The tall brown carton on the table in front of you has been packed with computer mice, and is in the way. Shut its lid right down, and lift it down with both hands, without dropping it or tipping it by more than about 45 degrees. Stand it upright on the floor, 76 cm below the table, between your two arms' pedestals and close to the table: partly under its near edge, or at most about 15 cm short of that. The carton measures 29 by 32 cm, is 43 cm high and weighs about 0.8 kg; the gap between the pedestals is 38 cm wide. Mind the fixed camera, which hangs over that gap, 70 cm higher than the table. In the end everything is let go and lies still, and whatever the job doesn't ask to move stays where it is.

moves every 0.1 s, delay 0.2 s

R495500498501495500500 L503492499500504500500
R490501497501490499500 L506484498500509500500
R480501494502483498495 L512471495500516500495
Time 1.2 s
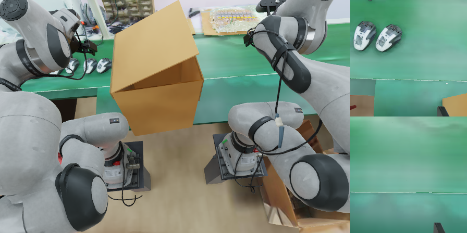C565 R586653407498590543600497509089e585600259 L404651390498589545599497511089e438600245

R473501491503477499495 L518459493500522499495
R477500491503481500500 L515465494500518498500
R475500489503481500500 L518463493500518498500
R473501487503481500500 L521463491499519498500
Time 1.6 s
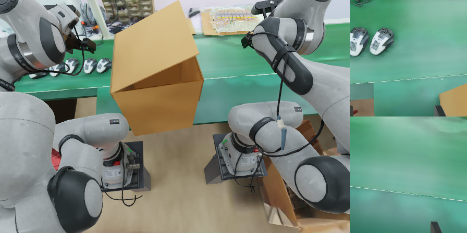C565 R581654407494590544597495525084e588601258 L407643389504589546600498496084e434600244

R474501487502482499500 L521464491499518498500
R472501485502480499494 L526461490499519498494
R470501485502479500494 L530461490499520498494
R473500485502480500495 L529465490499519498495
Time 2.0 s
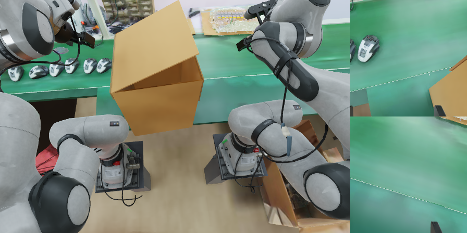C565 R574654405488589544591492540083e595604257 L412634388511589544598498480082e428600243

R471500485502479500500 L533467490499520498500
R470500484503478500500 L537469489499521497500
R472500485502480500500 L534473490498519497500
R471500484502480501494 L538477489498519498494
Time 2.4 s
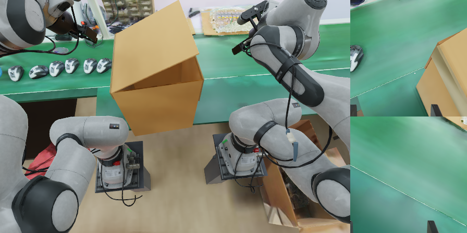C565 R567655402482589543582489556078e601608256 L421625385518589542593498463078e422600243

R469500484502479501494 L542481489498520498494
R472500485502480501494 L540485490498519499500
R471500484502479501500 L543489490498520499500
R470500483502478500500 L546491490498520499500
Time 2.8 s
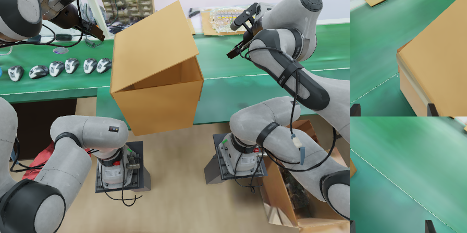C565 R560655399476588541572487569072e607610257 L430620383526588539586497450071e417600244

R472500484502480501500 L542493491498518500500
R471499483502480501500 L544497491498519500500
R470499482502479501500 L546500491498520500500
R473499483501480501500e530510512 L542501492498519500500
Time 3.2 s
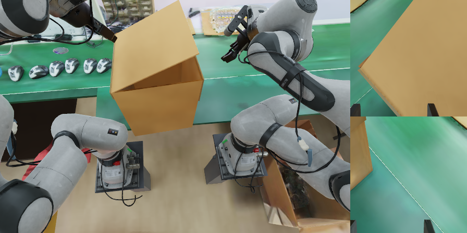C565 R553656396471588538557485580071e614611260 L442619381533588534576496436071e411600246

R472499483501479500500e531509515 L541509493498519500500
R471499483501478500500 L541516495498520500500
R475499484501480500500 L536518497499518499500
R473499483502479499500 L533526500499520499500
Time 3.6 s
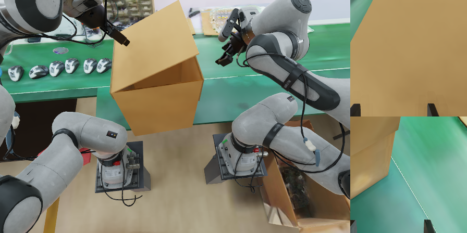C565 R544656392464587533539482590071e621612265 L455621378538589525562496422071e406597249

R474499484502478499500 L529529502500521499500
R478498486501481499500 L522525502500518499500
R479498486501480499500 L518524502499518498500
R480498488501480499500 L515521502499518497500
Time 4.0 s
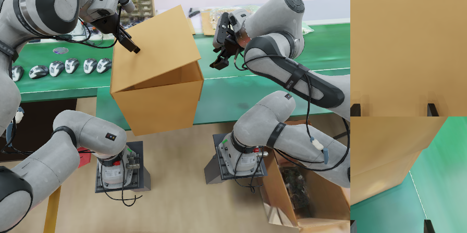C565 R537657389460587528523480595071e627612269 L462628378541589519549496413071e403595253

R482498489501481499500 L513519501499518497500
R484497491500481499500 L511517501500517497500
R487496493500482499500 L510514501500517497500
R490495495500484499500 L509514501499516498500
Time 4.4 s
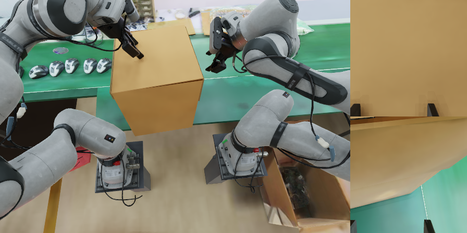C565 R531657384456587522504477597071e632611275 L465635379544589511532495405072e400592258

R492495496500485498500 L509516500498515499500
R494495496500486498500 L509519500497514500500
R495496497500486498500 L509522499497514500500
R496496497500487498500 L509524499496514501500
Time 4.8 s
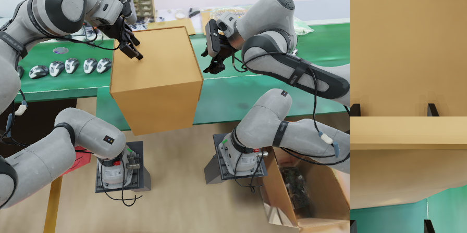C565 R527657383454587517490476597071e634610280 L465635379547588508521498402072e397591261

R498496499500490498500 L509524498495511501500
R500496500500493499500 L509524497495509502500
R502496501500496499500 L509524496495507503500
R503496501500497499500 L509524496494506503500
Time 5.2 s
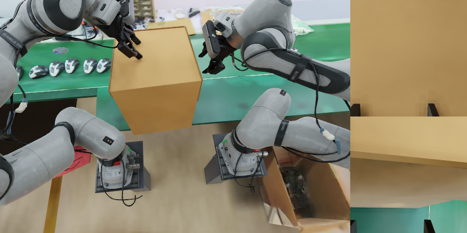C565 R526657382453587513482476595071e636609283 L465635380549587506514499401072e396591262

R503496501 L509524496494506503500
R503496501 L509524496494506503500
R503496501 L509524496494505503500
R503496501 L508524496494505503500
R502496500 L508524496494505503500
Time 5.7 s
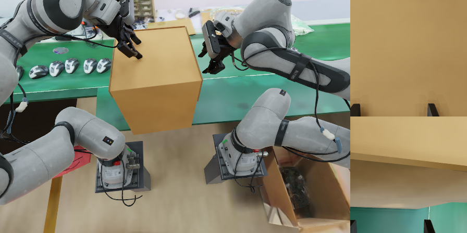C565 R526657382453587513481475595071e636609284 L465635380549587506513499401072e396591263

R500497500 L508524496494505503500
L508524496494505503500
L508524496494505503500
L508524496494505503500
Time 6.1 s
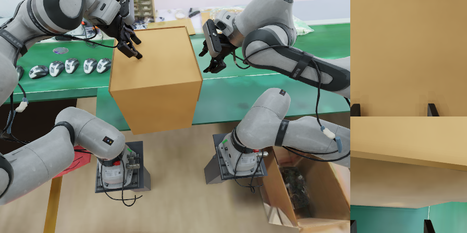C565 R526656382453588512479476595071e636609285 L465635380549587506513499401072e396591263

L508524496494505503500
L508524496494505503500
L505514495494505503500
L501503495494505503500
L489490493494506503500
L477475492495505502500
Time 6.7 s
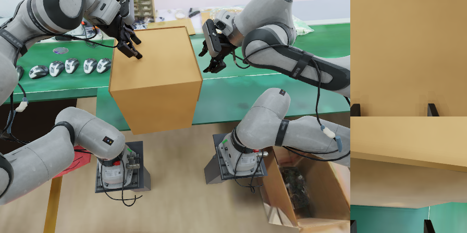C565 R526656382454588512479476595071e636608285 L465635380549587505513499401072e396590263

L464471492497504502500
L455470493499504502500
L458477493500503501500
L456485492
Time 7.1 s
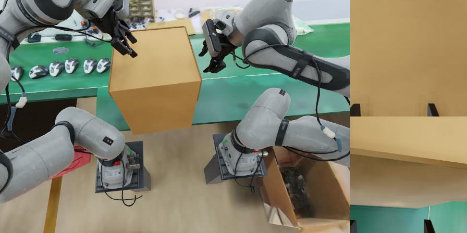C565 R526656382454588512479476595071e636608285 L460630377548588500510495401072e395590264

L453491490
L457494490500503502500
L455500489500503502500
L454505489500503502500
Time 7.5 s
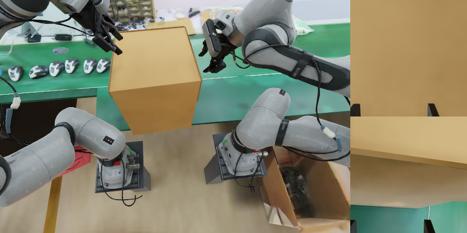C565 R526656382454588512479476595071e636608285 L447626375548588500509494401072e394593261

L459507490
L463516489
L466525489
L472528489
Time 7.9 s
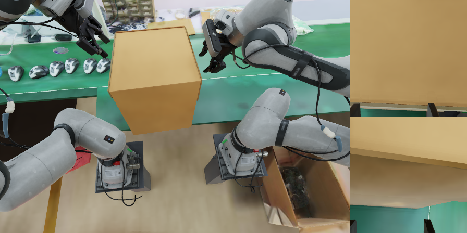C565 R526656382454588512479476595071e636608285 L437628373548588499509494401072e393595259

L479536488
L485539489
L489539491
L493536494502502500500
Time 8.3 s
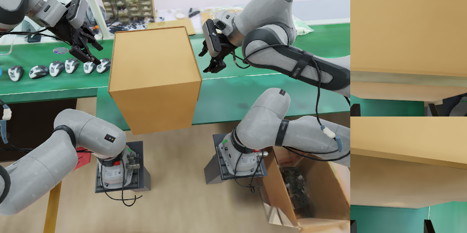C565 R526656382454588512479476595071e636608285 L429637370547588497508493401072e393598255

L496531496502502500500
L497526497502502500500
L497522498502502500500
L496517499502502500500
